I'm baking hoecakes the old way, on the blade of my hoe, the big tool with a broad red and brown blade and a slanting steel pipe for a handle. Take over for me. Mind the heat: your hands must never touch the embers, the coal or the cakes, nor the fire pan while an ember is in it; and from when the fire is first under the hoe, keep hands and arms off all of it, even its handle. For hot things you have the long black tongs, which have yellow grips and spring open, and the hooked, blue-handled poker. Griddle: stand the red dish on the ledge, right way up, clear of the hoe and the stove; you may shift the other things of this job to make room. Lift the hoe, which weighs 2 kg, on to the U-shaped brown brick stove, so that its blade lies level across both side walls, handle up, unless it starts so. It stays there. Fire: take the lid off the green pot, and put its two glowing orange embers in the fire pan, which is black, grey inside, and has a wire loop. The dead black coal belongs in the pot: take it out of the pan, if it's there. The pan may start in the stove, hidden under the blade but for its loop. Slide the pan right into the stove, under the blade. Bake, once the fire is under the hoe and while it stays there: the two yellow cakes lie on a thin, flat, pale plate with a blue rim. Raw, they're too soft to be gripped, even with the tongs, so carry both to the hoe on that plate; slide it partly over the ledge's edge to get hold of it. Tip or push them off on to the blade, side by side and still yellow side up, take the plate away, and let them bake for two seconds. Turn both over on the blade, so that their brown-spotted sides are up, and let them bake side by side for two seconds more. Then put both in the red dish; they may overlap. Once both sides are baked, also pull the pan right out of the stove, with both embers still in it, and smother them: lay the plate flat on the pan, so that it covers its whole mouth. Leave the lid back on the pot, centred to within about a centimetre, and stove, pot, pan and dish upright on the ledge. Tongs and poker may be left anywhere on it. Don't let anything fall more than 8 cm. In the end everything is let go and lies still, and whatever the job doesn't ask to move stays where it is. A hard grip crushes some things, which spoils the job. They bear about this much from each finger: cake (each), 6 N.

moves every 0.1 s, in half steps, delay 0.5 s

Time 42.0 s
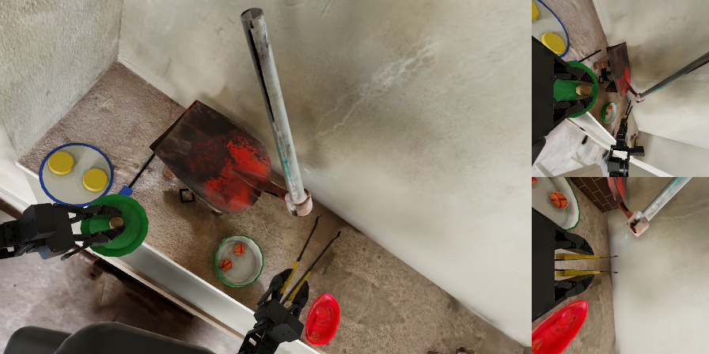C561 R619735276558523578580500441043e589680155 L510717297588535532534500406024e387649260

R502494498 L494498501
hold
hold
hold
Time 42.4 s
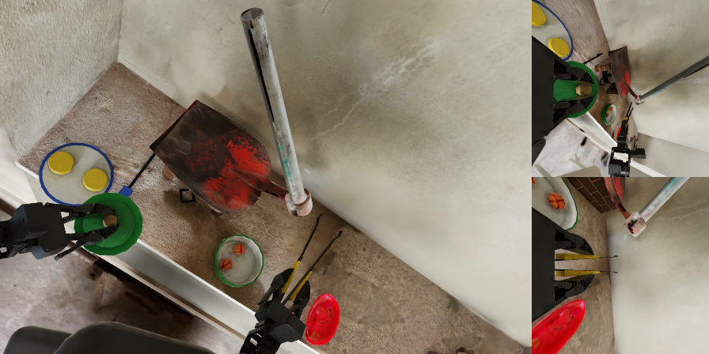C561 R619733276558523578580500441043e589679154 L507717298588534533535500407024e386648259

hold
hold
hold
hold
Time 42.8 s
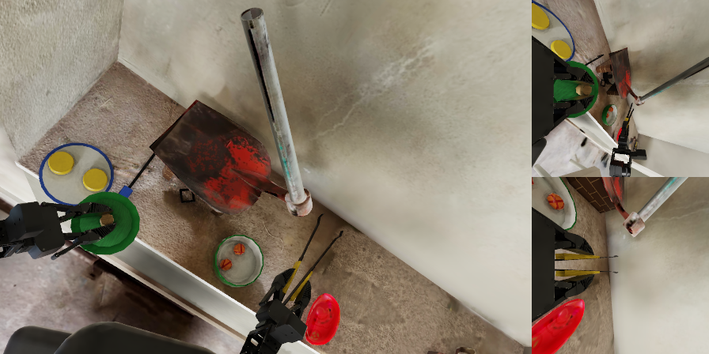C561 R620732275558523578580500441043e590678153 L506717298587535534536500407024e385647258

R478500488498494502500
R454498474496486501500
R437498465494482501495
R433498462494480501505
R448498471495484503500
R450500471495484503500
R438496469496482501500
R450500473496486501500
R448498475495484503500
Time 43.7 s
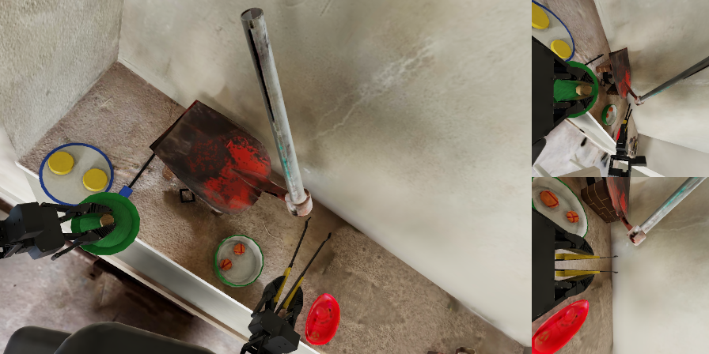C561 R611731270550525583586498448042e591673149 L506717298587535534536500407024e385647258

R438496473493478503500
R451498479496484501500
R451498488496482501505e504482490
R437496489493476503500e509478493
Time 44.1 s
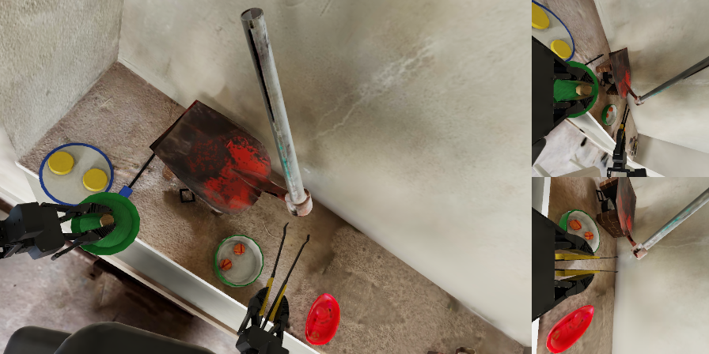C561 R600731264540529587591498459041e593666145 L506717298587534534536500407024e385647258

R432498494491474503500
R433496503493472503500
R434496517493470503500
R437498526494468501500
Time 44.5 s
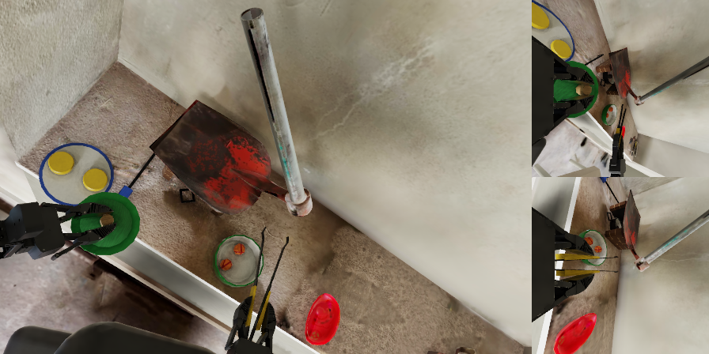C561 R590730260529532590596497470041e596661142 L506717298587534534536500407024e385647258

R440494540496468501500
R443496547495470503500
R452496557498476502500
R464498557498484502500
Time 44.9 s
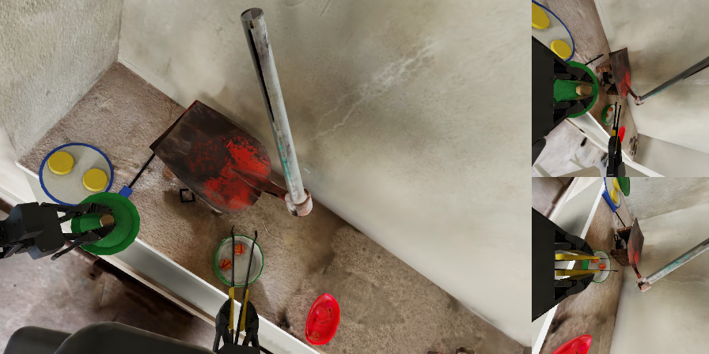C561 R577730260510538592599498490039e600657143 L506717298587534534536500407024e385647258

R473496552500490502500
R481496537502492500500
R487498530
R491504527
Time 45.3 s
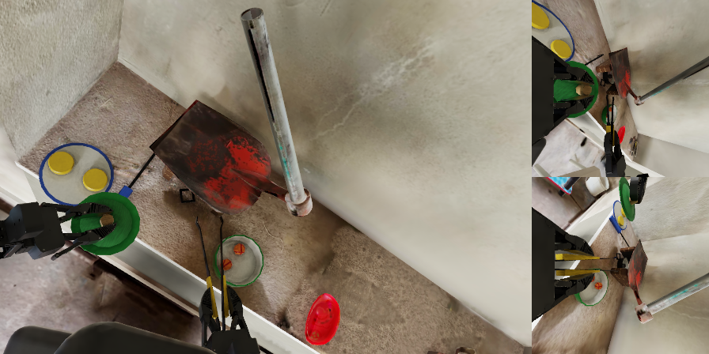C561 R565731267490543590599499511039e607659150 L506717298587534534536500407024e385647258

R494502525
R494502521
R495502517
R495502515
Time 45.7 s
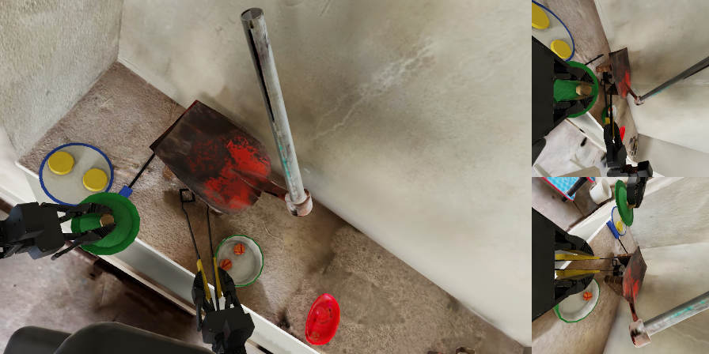C561 R560731276483543589598499519039e608666155 L506717298587534534536500407024e385647258

R495502515
R495502515
R496502511
R497502506
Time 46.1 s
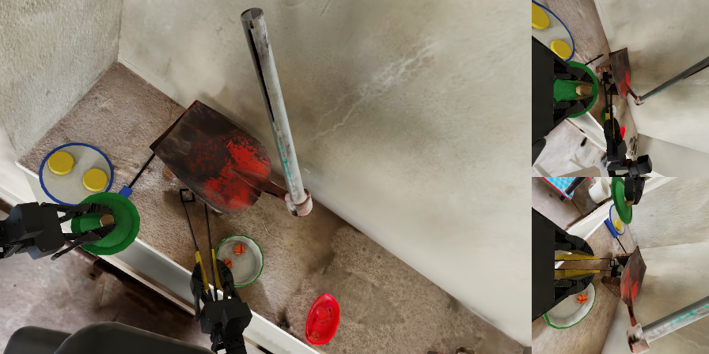C561 R559731280483543589598499519039e607669158 L506717298587534534536500407024e385647258

hold
hold
hold
hold
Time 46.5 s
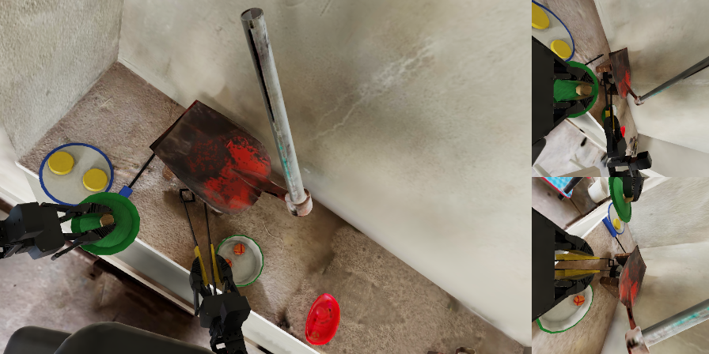C561 R559732283483543589598499519039e606672159 L506717298587534534536500407024e385647258

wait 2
R496512499502500500500
R492522499506500501500
R492526497
R497520495502500502500
R498512500
R500514500
R500514500
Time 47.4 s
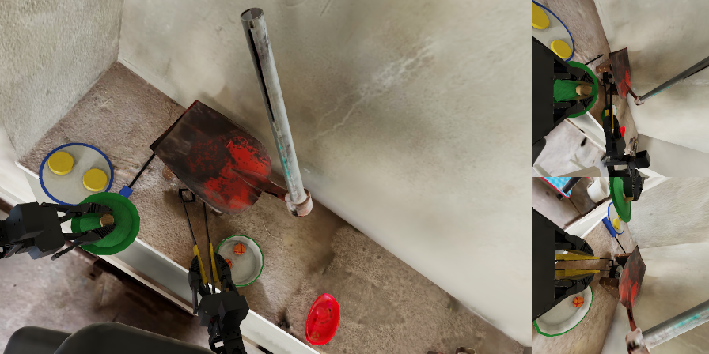C561 R558733284483541589598500519039e605673159 L506717298587534534536500407024e385647258

R500514500
R500512500
R500506500502500500490
hold
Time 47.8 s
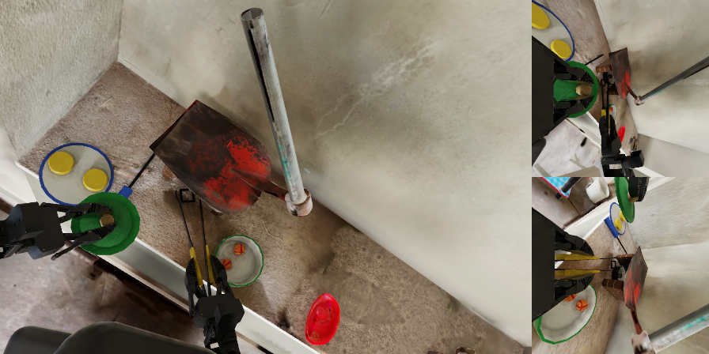C561 R557737283482540590598500519039e603675159 L506717298587534534536500407024e385647258

R500500500500500500463
R500498502500500500466
R500498502500500500469
R500498500500500500469
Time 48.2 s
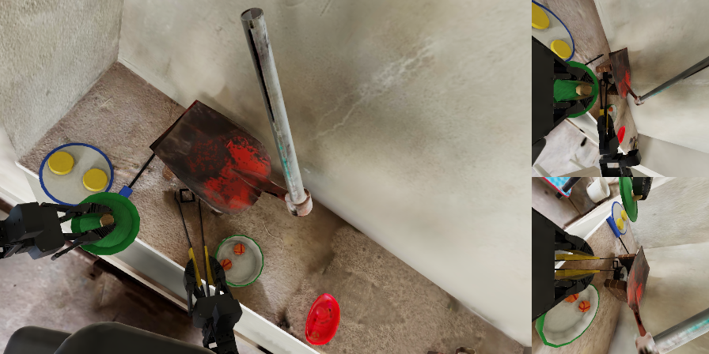C561 R557740283482540590598500519038e602676160 L506717298587534534536500407024e385647258

R500498500500500500469
hold
hold
hold
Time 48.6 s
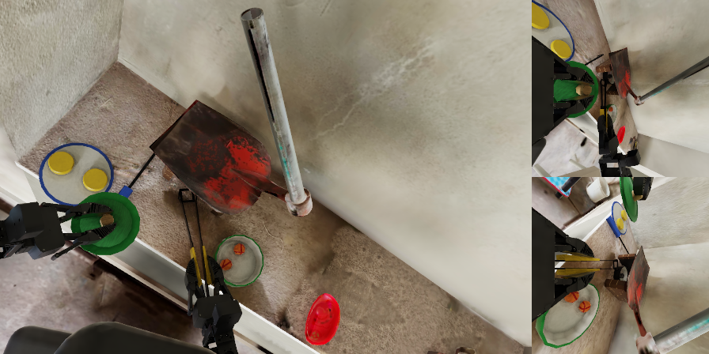C561 R557740283482540590598500519032e601676159 L506717298587534534536500407024e385647258

hold
R494500485
R489500472500498500490
R482500454500496500490
R479500448500494500490
R477500443500494500490
R479500444500494500490
R489500443500490500490
R501500445500484500490
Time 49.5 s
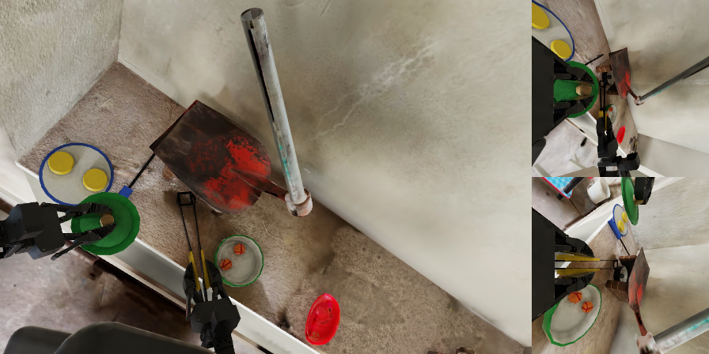C561 R556740279482540590598500520032e602675158 L506717298587534534536500407024e385647258

R526502456500476500490
R543502465500472500490
R559504476501468496490
R560502480500466498490
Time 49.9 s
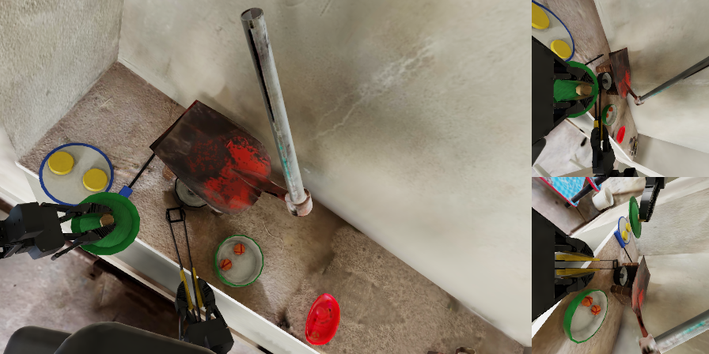C561 R552740268477539589597500524032e604669154 L506717298587534534536500407024e385647258

R563502489500464498490
R563504490501464496490
R557502500501468496490
R552502505500472498490
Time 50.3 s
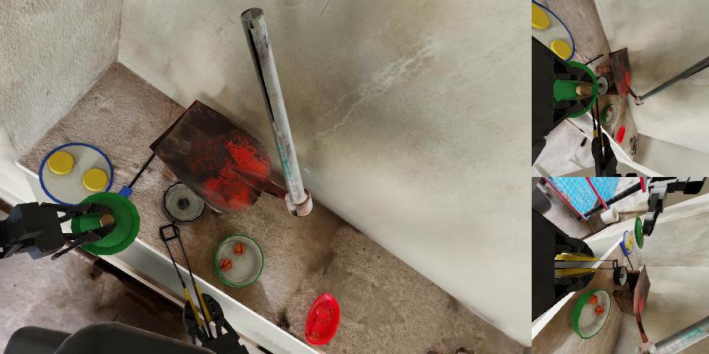C561 R557740260461539584591501542032e614660157 L506717298587534534536500407024e385647258

R538502504500478498490e507504515
R530502505502484498490
R516502503502494498514
R508500503
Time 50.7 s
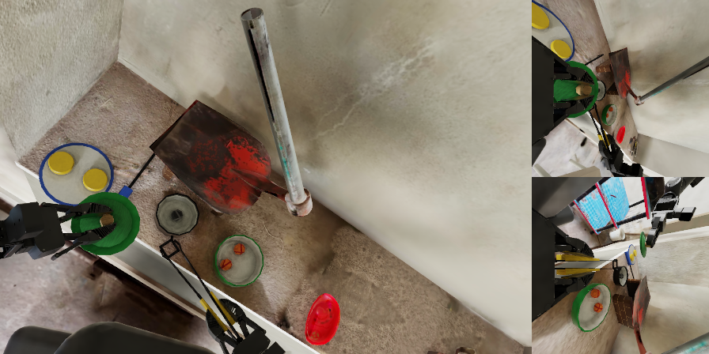C561 R568740257441539570577501564032e623653165 L506717298587534534536500407024e385647258

hold
R500500500500500500494
R502500500500500500490
R502500500500500500491
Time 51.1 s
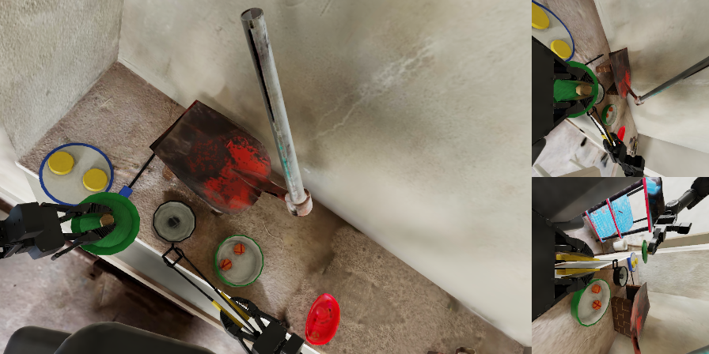C561 R574740257431539561567500575032e625653169 L506717298587534534536500407024e385647258

R502500500500500500495
hold
hold
hold
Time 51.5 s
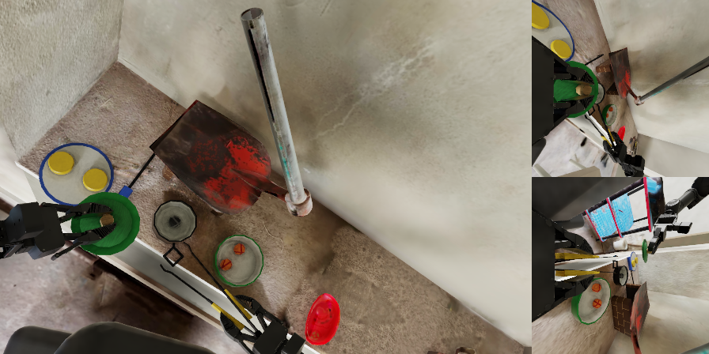C561 R575740257432539561567500574042e625653169 L506717298587534534536500407024e385647258

R500486500
R500470500
R498462500
R496462497
R496478497
R494494497
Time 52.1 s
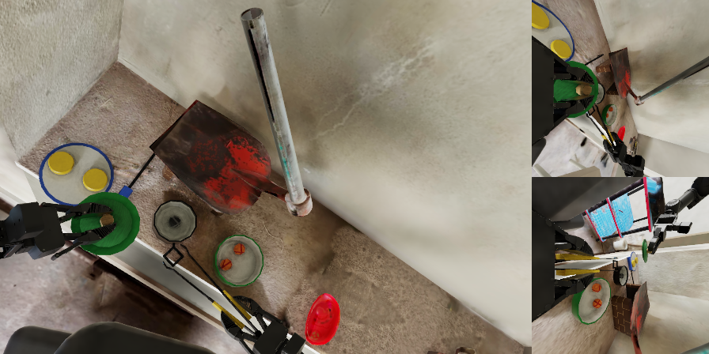C561 R575739257432539561567500574038e626652170 L506717298587534534536500407024e385647258

R496502497
hold
hold
R504482521496490497495
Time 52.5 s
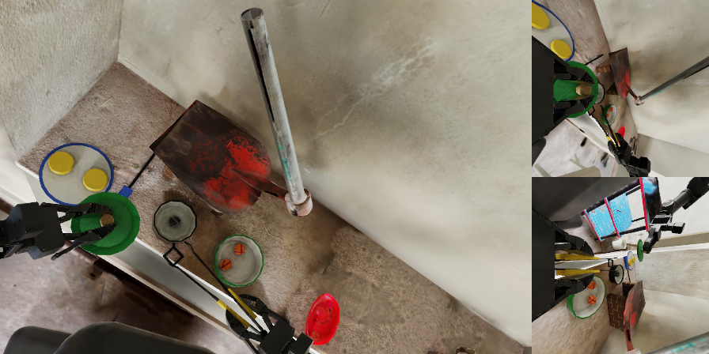C561 R576733258432539562567500574038e630645174 L506717298587534534536500407024e385647258

R509466544495480493505
R508448572496472487504
R503444578493468485500e506484513
R504442582493480483490
R495450574493486481504
R490462555493490483500
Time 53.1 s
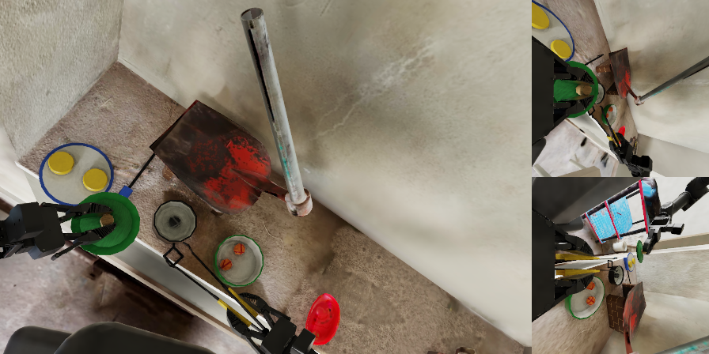C561 R576730261430541558564501577037e632641177 L506717298587534534536500407024e385647258

R489468551493494483506
R487478540491498482500
R486480534493500485500
R487484526494500487500
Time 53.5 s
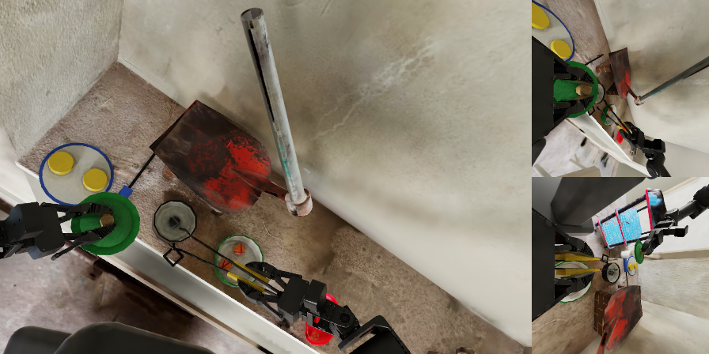C561 R577721275426554541549500587032e636636185 L506717298587534534536500407024e385647258

R491490515497498493500
R492492513499498496500
R494496513497502493500
R493494515497502491500
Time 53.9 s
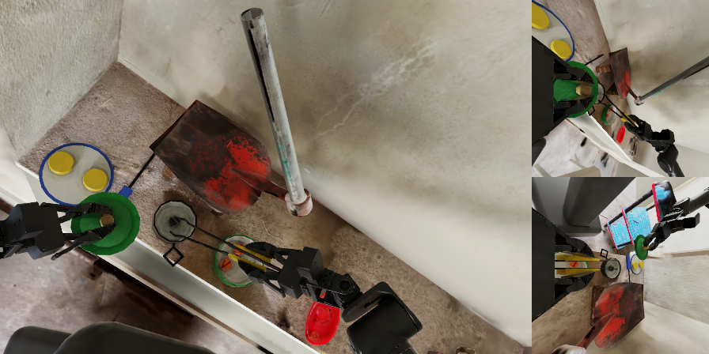C561 R576716284433565535547501588031e637632191 L506717298587534534536500407024e385647258

R492494513497500493500
R491494515497500493500
R493494515497500491500
R494496509
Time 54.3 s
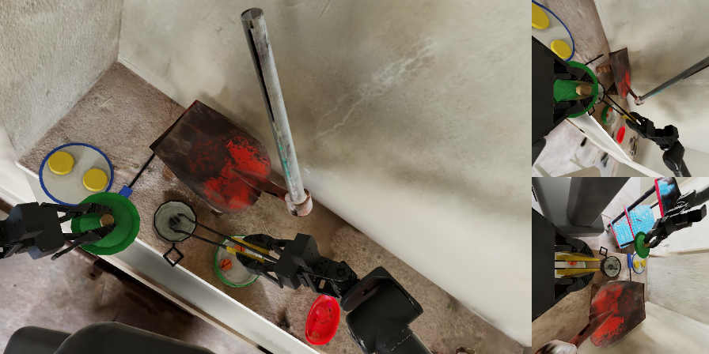C561 R574715287437570533547501588031e638629196 L506717298587534534536500407024e385647258

R497498504
hold
hold
hold
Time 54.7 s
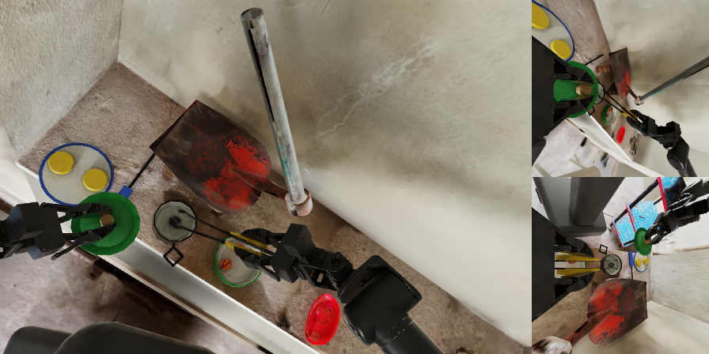C561 R573714290441574531548501588031e638627201 L506717298587534534536500407024e385647258

R496516497
R495530495
R499538492
R501536494
R503534496
R502534498
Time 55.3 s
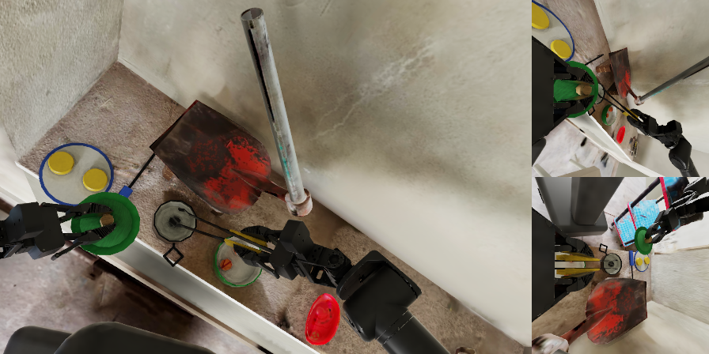C561 R572714291442575531548500588031e638626203 L506717298587534534536500407024e385647258

R502522498498500500490
R503508496
R500502498500500500470
R500502500500500500473
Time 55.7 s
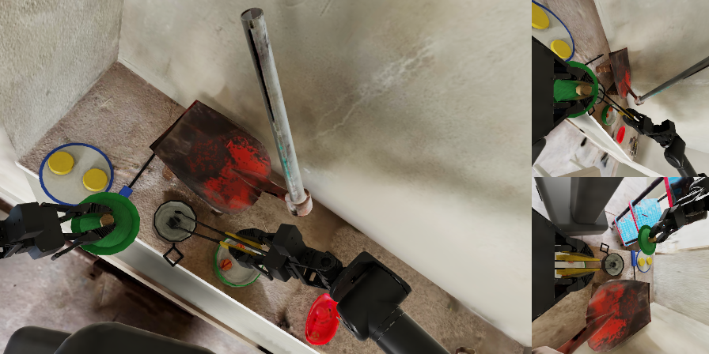C561 R572720290442575531547500588031e638626207 L506717298587534534536500407024e385647258

R502502500500500500473
R502502500500500500473
R502474500
R500446498
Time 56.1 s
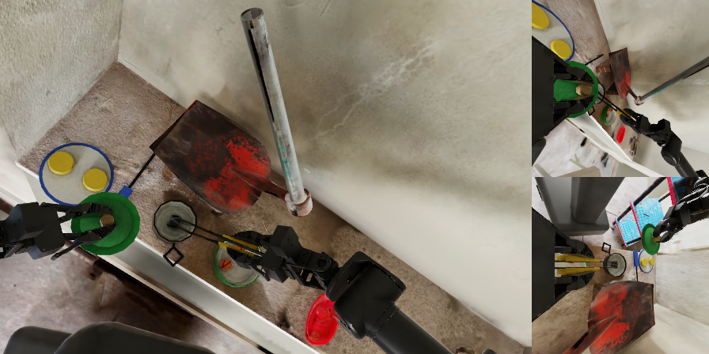C561 R572723290442575531547501588027e637626209 L506717298587534534536500407024e385647258

R497430504
R497428506
R497456506
R497482506
hold
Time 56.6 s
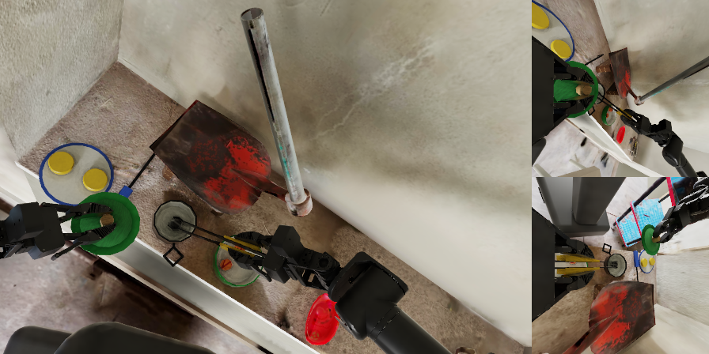C561 R572721289442576530547501588027e637626207 L506717298587534534536500407024e385647258

hold
R527500486
R553500473
R546502478
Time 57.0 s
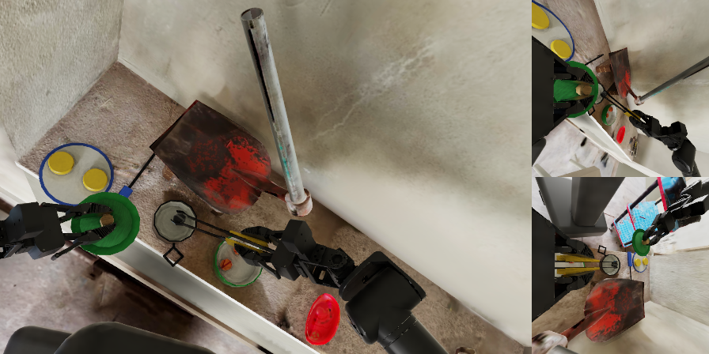C561 R572710290442575531547501588027e638626200 L506717298587534534536500407024e385647258

R546502480
R558500471
R566500471
R543500483
R544502481
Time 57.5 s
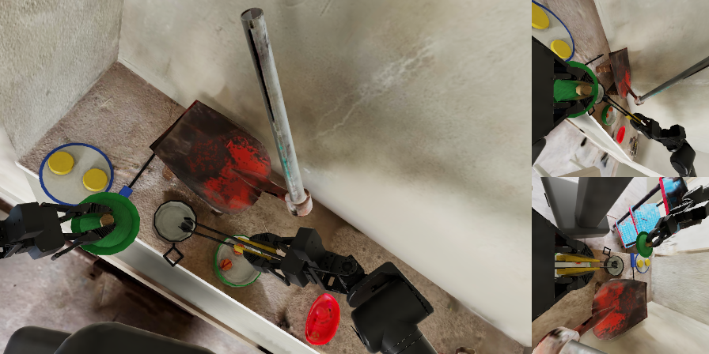C561 R578710286441575530547501588027e637631192 L506717298587534534536500407024e385647258

R556502471
R569504467
R544502479
R544502479
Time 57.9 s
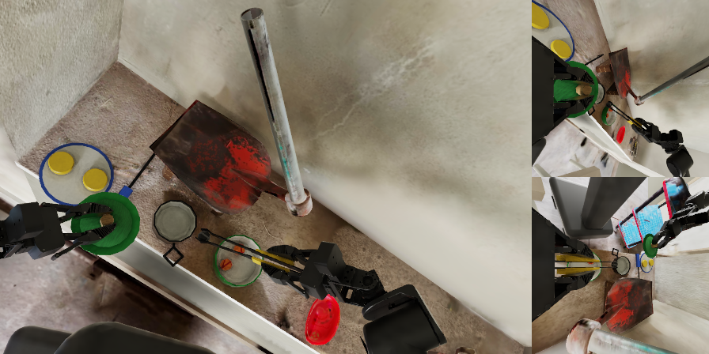C561 R588711281441575530547501588027e634638180 L506717298587534534536500407024e385647258

R556502469
R569506465
R546504478
R545510477
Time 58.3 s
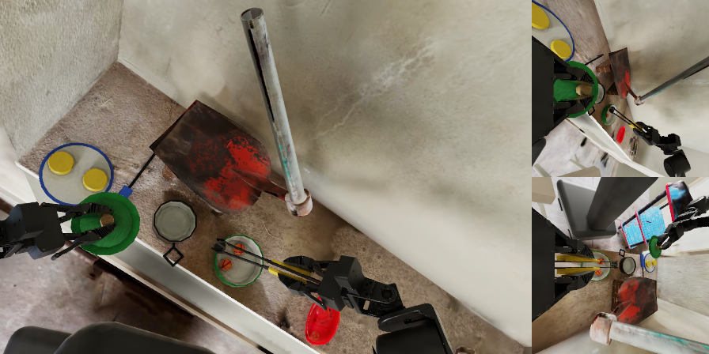C561 R599711275441575531547501588027e631641173 L506717298587534534536500407024e385647258

R554518471
R553520473
R527532484
R509542493
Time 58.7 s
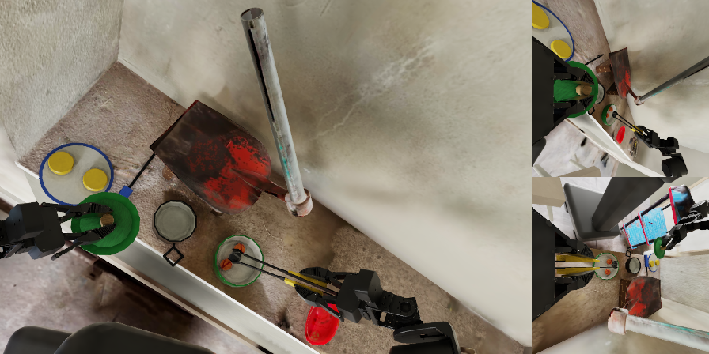C561 R609711270441575531547501588027e629643169 L506717298587534534536500407024e385647258

R505548495
R504544499
R502528498498500500514
R500508498498500500506
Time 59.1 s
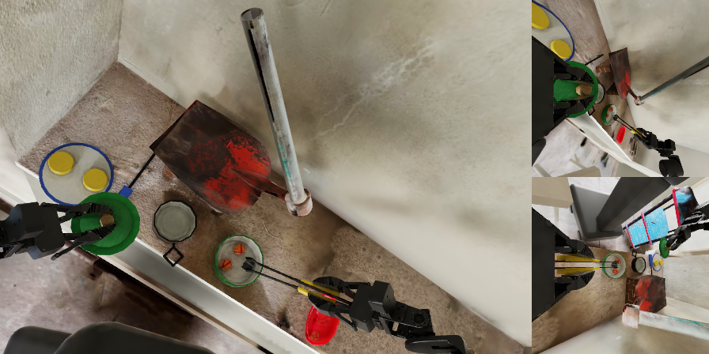C561 R617714265442575531547500588027e628644168 L506717298587534534536500407024e385647258

hold
hold
hold
hold
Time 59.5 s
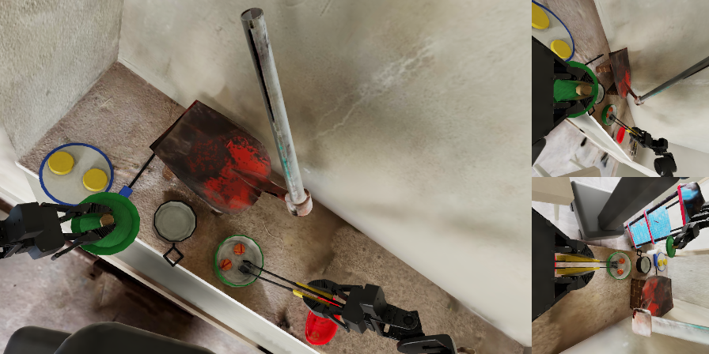C561 R618723265442575531547501588027e629644170 L506717298587534534536500407024e385647258

R500474500
R500448500
R502432502
R500432502
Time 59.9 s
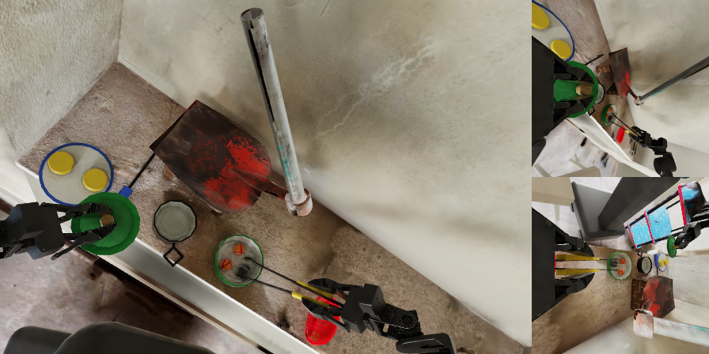C561 R618723265442575531547501588035e629644170 L506717298587534534536500407024e385647258

R500460502
R500488502
hold
hold
R512504522502504502500
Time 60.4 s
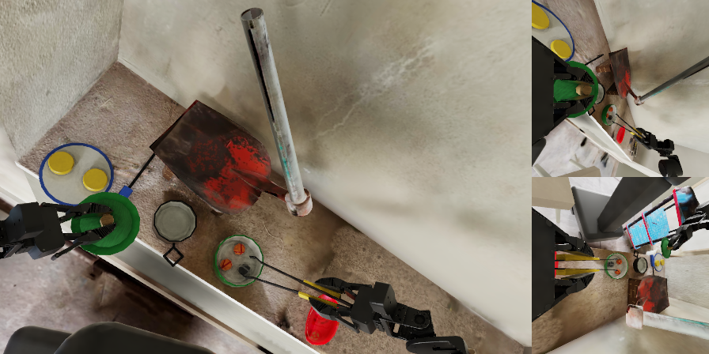C561 R618713264442575530547501588035e628643167 L506717298587534534536500407024e385647258

R524506547503506505500
R534510563507510507495
R536516563509514508505
R529518544507512507500
R516524523512514512505
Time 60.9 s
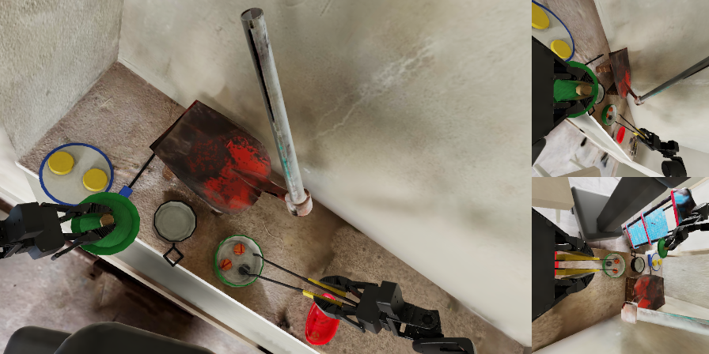C561 R619710266442575531548501588035e628643167 L506717298587534534536500407024e385647258

R510536510518520515500
R497548479517524519500
R485548457519524520500
R474548449521522520500
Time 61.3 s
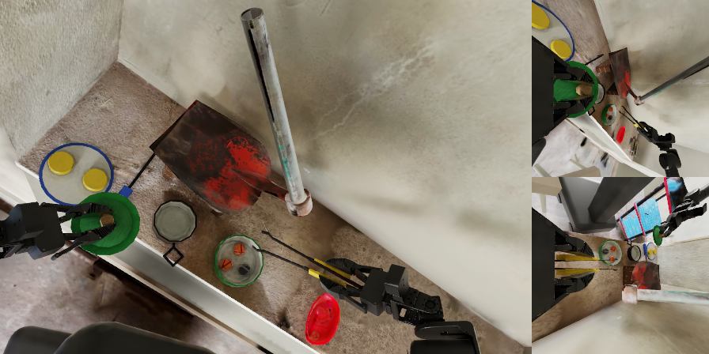C561 R624711277440570540554499584034e632641176 L506717298587534534536500407024e385647258

R470546452519520520500
R479532470512514512500
R472528473512516510500
R462528471518522513500
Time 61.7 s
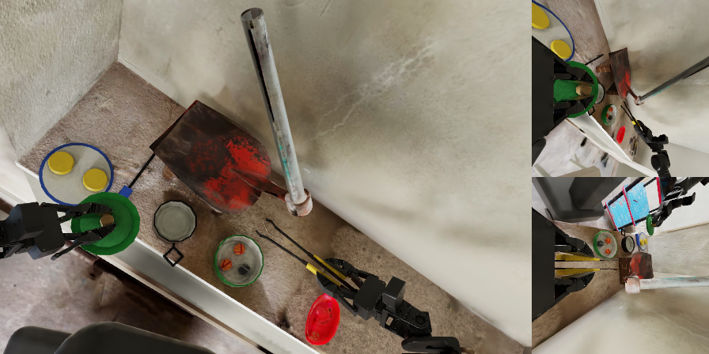C561 R625718278440556557566495575032e630646174 L506717298587534534536500407024e385647258

R465532470510516514500
R464524472506518511500
R458516470508526510500
R455520466505520509500
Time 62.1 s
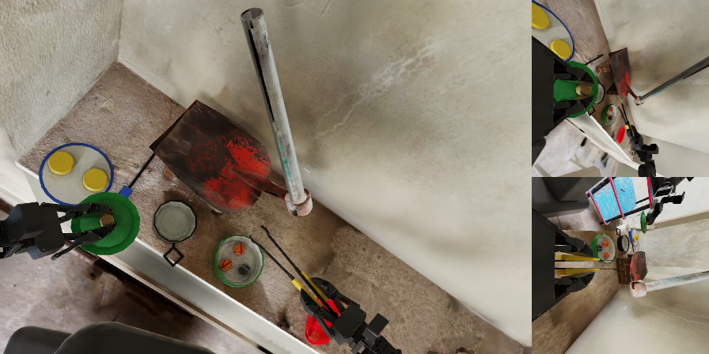C561 R620726269443542570576495565032e621656164 L506717298587534534536500407024e385647258

R452504469497522506500
R448492471491530503500
R456496472493516505500e460474452
R463482479487514502500e471458458
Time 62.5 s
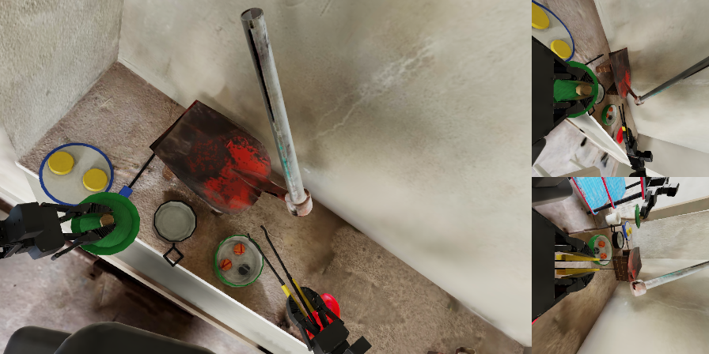C561 R613731264451531582585496552032e612662156 L506717298587534534536500407024e385647258

R466470486481524495500
R448458485476524496500
R451456490472522495500
R453452500473520493500
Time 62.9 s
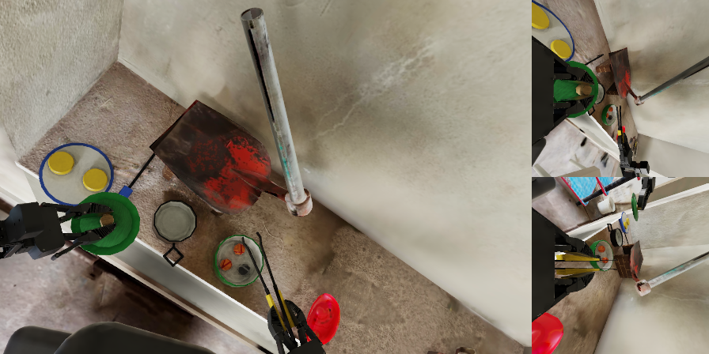C561 R603733257465532588593501536032e603658145 L506717298587534534536500407024e385647258

R452452506473518493500
R455456513478516496500
R463462514480514497500
R478476510490508498500
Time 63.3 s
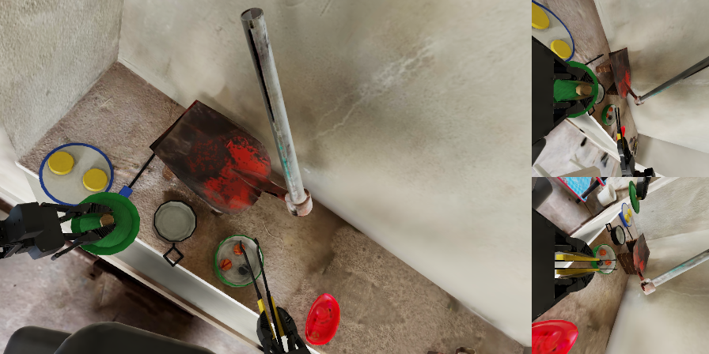C561 R596728254481547586598503520032e598646137 L506717298587534534536500407024e385647258

R490484512
hold
hold
hold
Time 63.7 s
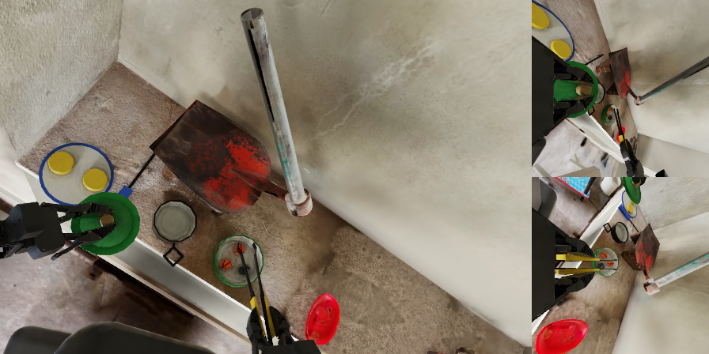C561 R589721254496564577600501504032e597637135 L506717298587534534536500407024e385647258

hold
hold
hold
R498520502
